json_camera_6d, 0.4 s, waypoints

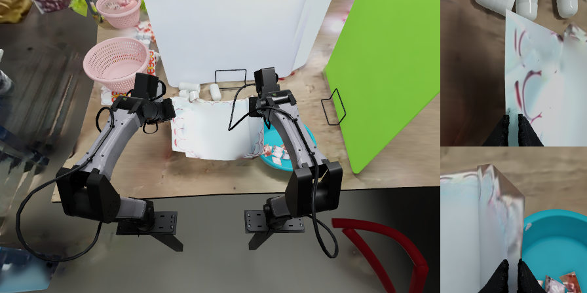R 151 -139 851, 7 -11 99, 100 -1 -7, 8. L -181 -120 852, 23 -8 97, 94 -23 -24, 8. Camera 878, -1 -49 -87
{"right": {"position": [0.151, -0.139, 0.851], "rotation": [-0.013, -0.994, -0.109, 0.998, -0.006, -0.068], "gripper": 0.008}, "left": {"position": [-0.181, -0.120, 0.852], "rotation": [-0.239, -0.971, -0.025, 0.945, -0.226, -0.238], "gripper": 0.008}}

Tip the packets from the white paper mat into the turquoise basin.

{"right": {"position": [0.108, -0.109, 0.898], "rotation": [0.022, -1.000, -0.010, 0.996, 0.023, -0.081], "gripper": 0.000}, "left": {"position": [-0.245, -0.087, 0.889], "rotation": [-0.204, -0.978, 0.040, 0.969, -0.207, -0.135], "gripper": 0.000}}
